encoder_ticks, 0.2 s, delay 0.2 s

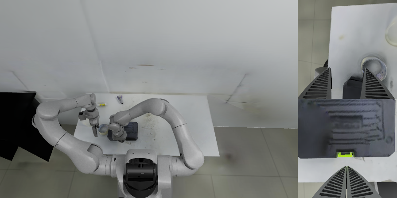R joints 39 20 -124 -90 -154 4 -52, 290 181 82, 0 -1 -100, 2 -100 1, 0. L joints -69 55 167 -112 140 -31 59, 347 375 143, -24 3 -97, 97 8 -24, 79. Camera -181 -31 1353, 57 0 -82, 1 -100 1
2487,2274,633,1021,293,2098,1461,0,1267,2671,3946,769,3643,1701,2717,79

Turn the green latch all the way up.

2490,2273,637,1018,294,2100,1462,0,1267,2671,3946,769,3643,1701,2717,80
